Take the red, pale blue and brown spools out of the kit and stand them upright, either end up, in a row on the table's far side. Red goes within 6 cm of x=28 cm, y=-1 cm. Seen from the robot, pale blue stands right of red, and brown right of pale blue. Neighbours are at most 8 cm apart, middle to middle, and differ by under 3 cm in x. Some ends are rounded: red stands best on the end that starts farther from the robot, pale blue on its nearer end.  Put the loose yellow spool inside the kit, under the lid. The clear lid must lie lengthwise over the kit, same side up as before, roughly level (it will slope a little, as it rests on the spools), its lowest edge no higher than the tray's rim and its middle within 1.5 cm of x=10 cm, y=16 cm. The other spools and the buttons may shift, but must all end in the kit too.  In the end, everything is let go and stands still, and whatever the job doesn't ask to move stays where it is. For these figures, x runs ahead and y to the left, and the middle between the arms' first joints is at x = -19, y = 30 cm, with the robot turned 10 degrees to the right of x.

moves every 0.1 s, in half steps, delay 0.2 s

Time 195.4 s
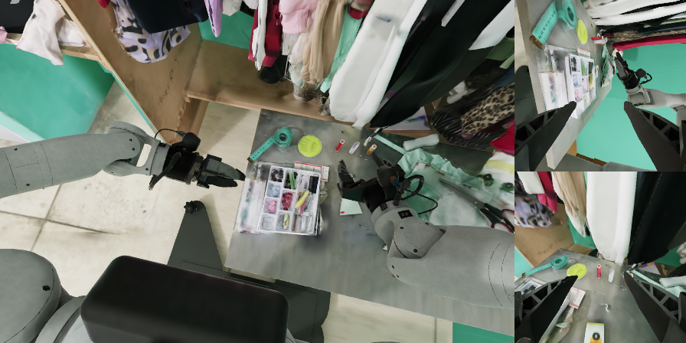C570 R564667317486548587599499516082e601564240 L494665301594530482529405494081e381599273

hold
hold
hold
hold
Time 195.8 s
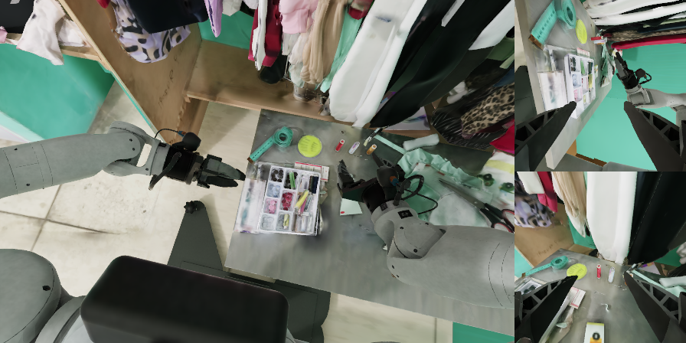C570 R564667317486548587599499516082e601564240 L494665301594530482529405494081e381599273

hold
hold
hold
hold
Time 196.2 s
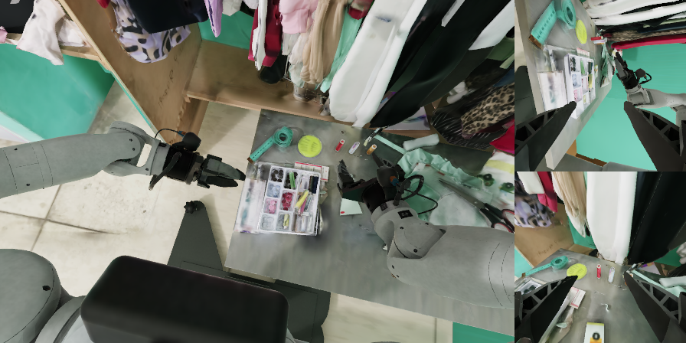C570 R564667317486548587599499516082e601564240 L494665301594530482529405494081e381599273

hold
hold
hold
hold
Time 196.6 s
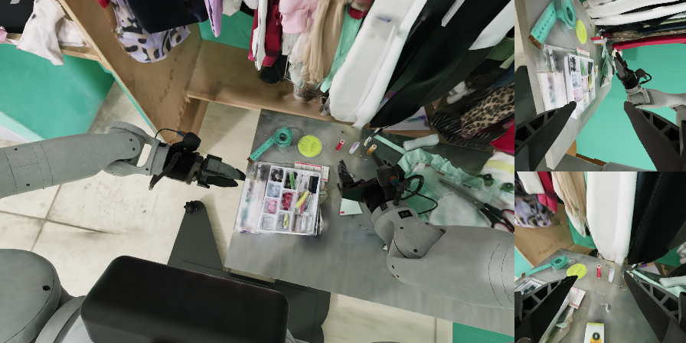C570 R564667317486548587599499516082e601564240 L494665301594530482529405494081e381599273

done
